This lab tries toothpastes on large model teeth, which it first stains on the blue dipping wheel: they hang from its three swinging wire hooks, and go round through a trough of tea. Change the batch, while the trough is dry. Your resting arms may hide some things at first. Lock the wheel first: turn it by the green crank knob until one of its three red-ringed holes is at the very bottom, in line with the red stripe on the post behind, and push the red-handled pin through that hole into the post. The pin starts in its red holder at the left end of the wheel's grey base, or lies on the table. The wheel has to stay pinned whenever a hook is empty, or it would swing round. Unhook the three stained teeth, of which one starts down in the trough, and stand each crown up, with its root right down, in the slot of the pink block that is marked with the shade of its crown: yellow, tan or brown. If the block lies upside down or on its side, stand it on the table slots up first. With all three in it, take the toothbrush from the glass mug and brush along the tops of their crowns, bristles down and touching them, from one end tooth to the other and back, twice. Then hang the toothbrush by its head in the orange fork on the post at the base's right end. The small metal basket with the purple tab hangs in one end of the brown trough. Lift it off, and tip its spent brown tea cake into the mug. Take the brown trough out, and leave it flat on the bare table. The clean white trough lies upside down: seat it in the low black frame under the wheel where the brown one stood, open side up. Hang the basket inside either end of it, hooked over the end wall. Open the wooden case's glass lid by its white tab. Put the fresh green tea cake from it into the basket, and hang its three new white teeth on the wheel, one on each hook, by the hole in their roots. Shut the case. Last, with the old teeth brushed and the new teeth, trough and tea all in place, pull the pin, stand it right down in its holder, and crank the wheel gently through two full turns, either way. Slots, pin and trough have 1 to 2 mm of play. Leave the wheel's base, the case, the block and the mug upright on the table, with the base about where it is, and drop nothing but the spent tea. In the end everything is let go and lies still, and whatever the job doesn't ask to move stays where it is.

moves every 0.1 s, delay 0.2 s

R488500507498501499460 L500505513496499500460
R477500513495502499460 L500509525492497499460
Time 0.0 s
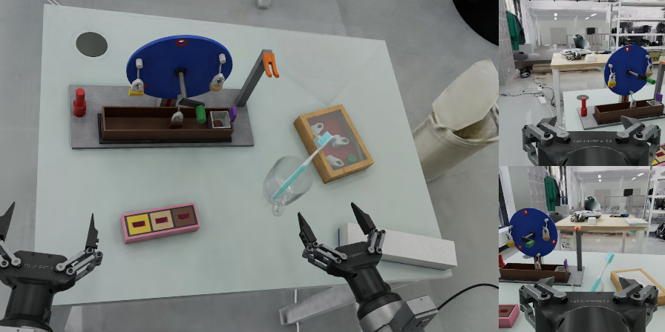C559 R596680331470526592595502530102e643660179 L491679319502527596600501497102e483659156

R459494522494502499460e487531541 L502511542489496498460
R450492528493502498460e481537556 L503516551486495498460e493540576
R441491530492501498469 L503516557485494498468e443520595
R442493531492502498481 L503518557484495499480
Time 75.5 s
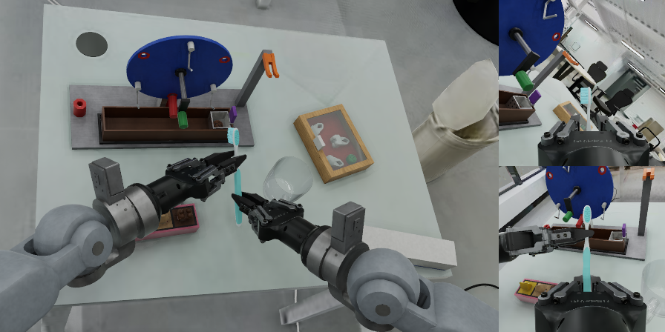C559 R562695337449560561584520551012e680645250 L558681350579510561549429449027e441647235

R499502503501488494490 L468500471
R503502509502481490490e508474526 L462502467
R503504509502476487490e506469533 L460502465
R506503515503475485490 L461502465e481477466
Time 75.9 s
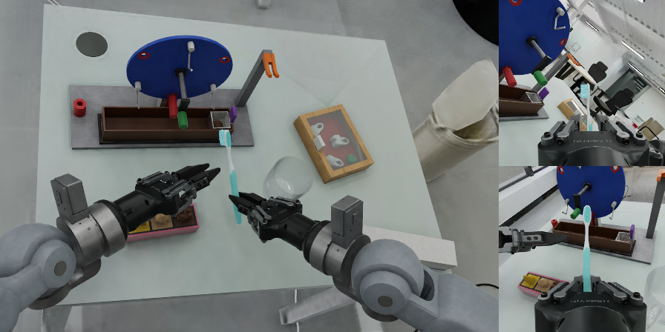C559 R561696337444563554577515562012e680642254 L546681340578510561549430449027e433641227

R504504513503474485490 L463502466e484477469
R503504514503474486490 L471501473
R502503513502474486490e488469543 L478502481
R502503513502474486490e484465546 L491500490
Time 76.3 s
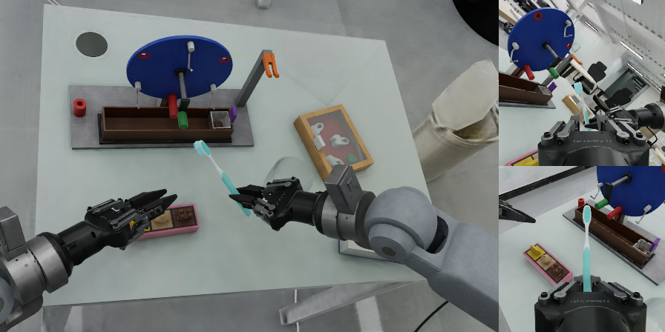C559 R561697340441573533549500587012e680631267 L530682327578511561549430449027e426631215

R503502515503474486490 L498501496
R502504514503474486490
R501503513502474486490
R501503513502474486490
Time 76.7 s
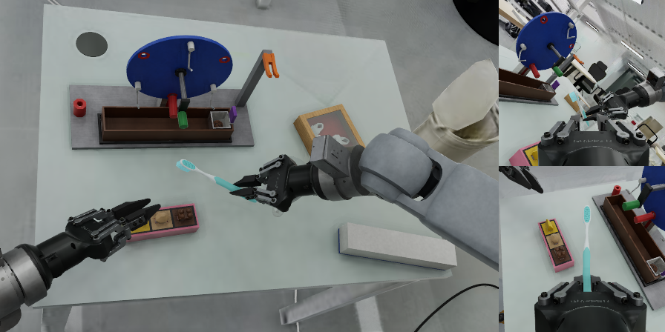C559 R560699343447584513510491599012e673620283 L526682324578511561549430449027e424627212

R501502514503474486490
R501503513503473486490
R500503513502473486490
R500503513502475486490
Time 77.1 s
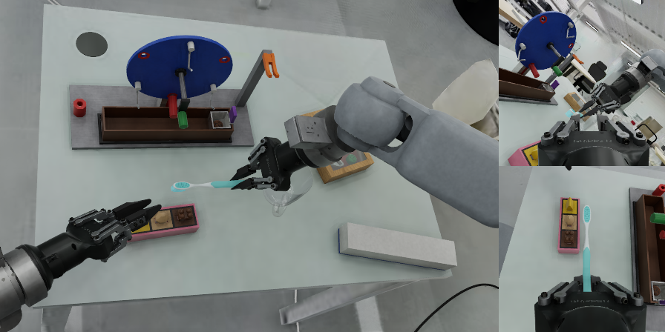C559 R560700346463593497469491595012e660611298 L526682324579511561549429449027e424627212

R500502512503476486490
R500501510502481490490
R499501508501486493490
R501501506501494496490
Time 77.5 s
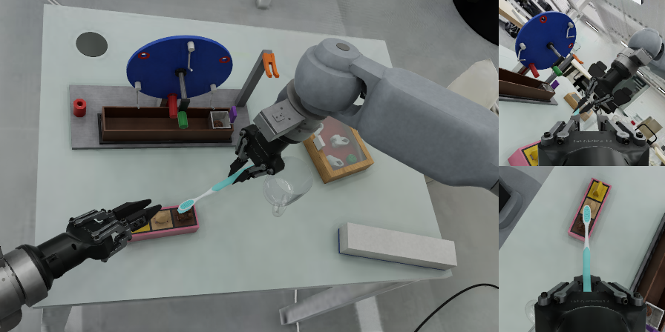C559 R558702349483598489436497576012e644604307 L526682324579511561549429449027e424627212

R499499503e494493503
R500498502e498493501
R500498502
R498498501
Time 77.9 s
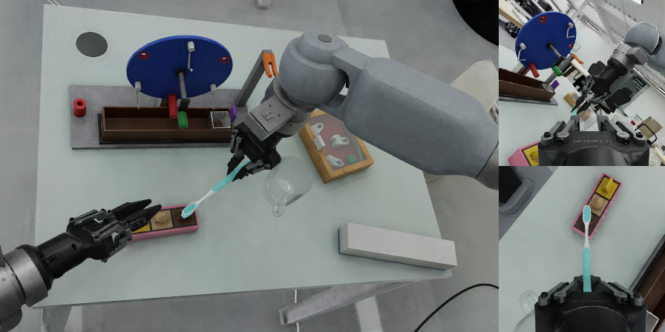C559 R559702350489599489429500571012e639602309 L526682324579511561549429449027e424627212

R498499501
R498499501
R499498501
R499498501
R499499501
R499499501
R499499501
R499499501
R499499501
R499499501
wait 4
R501503501499499500508
R503507502
R503509501
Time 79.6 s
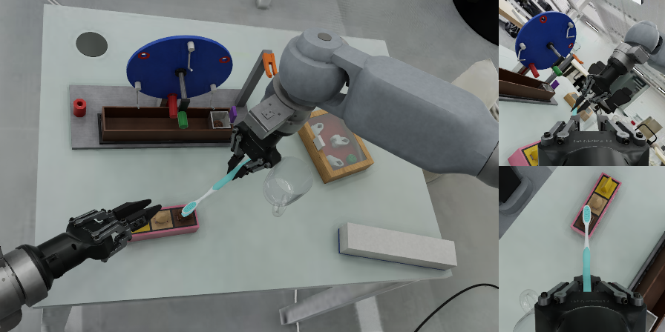C559 R558702351489599489429500570012e638602310 L526682324579511561549429449027e424627212

R502510499
R501506499501500499500
R501503499502500497500e496491502
R500501498502499497500e495489503
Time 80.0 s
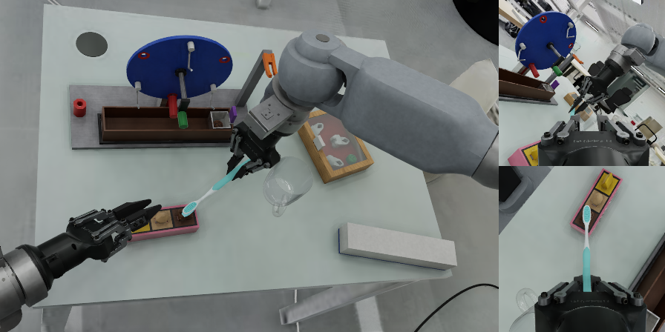C559 R559705352489599489429500570012e637602310 L526682324579511561549429449027e424627212

R499500499502499498500
R495501497
R491501496501499499500
R483500494
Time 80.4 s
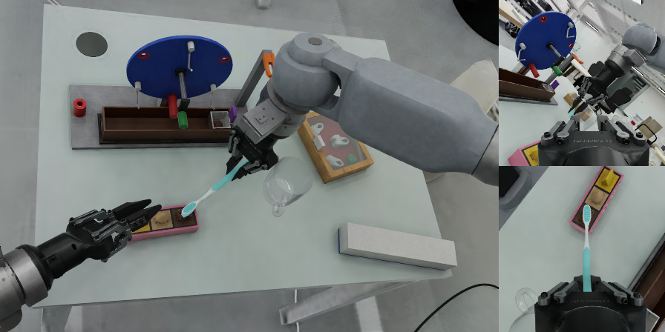C559 R558705352492599491429500570012e635600310 L526682324579511561549429449027e424627212

R478500492
R480500493501500499500
R485501496502500498500
R487501496
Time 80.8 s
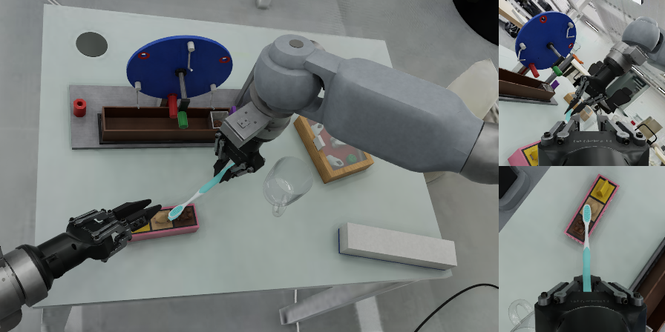C559 R551705349493600493429500570012e631600312 L526682324579511561549429449027e424627212

R487501496
R484500495
R480500494
R480501494500500499500
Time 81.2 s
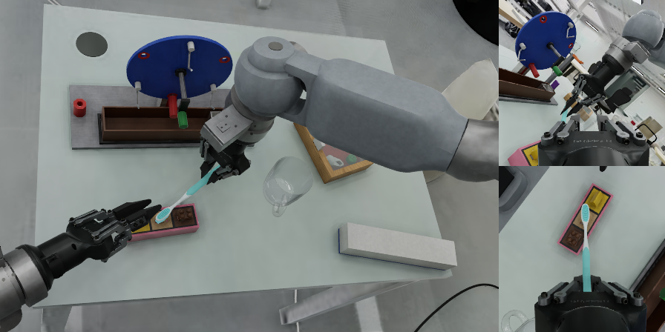C559 R546705348495600494428500570012e626600312 L526682324579511561549429449027e424627212

R485502495501500499500
R489501496
R491501496501500499500
R499501498
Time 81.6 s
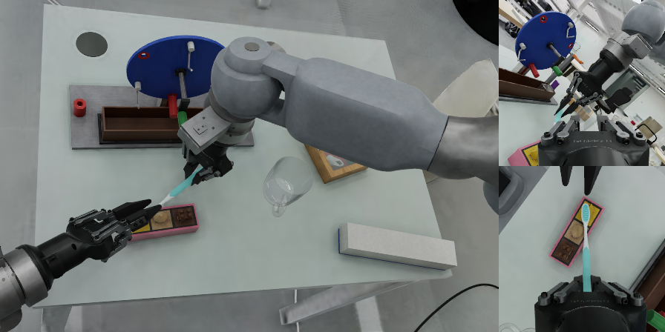C559 R540705346495600495429500570012e621601313 L526682324579511561549429449027e424627212

R508501501
R519501505
R524500506
R521500506501500499500
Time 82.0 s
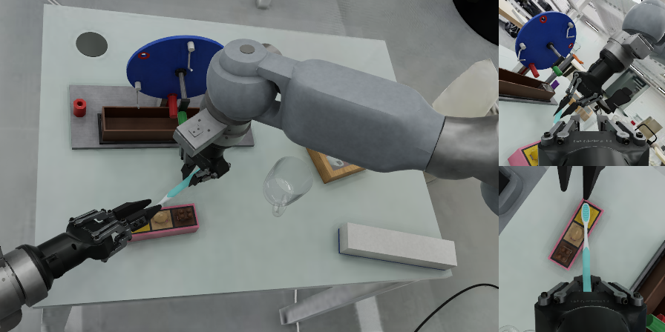C559 R541705346496600496429500570012e622601313 L526682324579511561549429449027e424627212

R516501504502500498500
R513501502
R514501502
R517500504
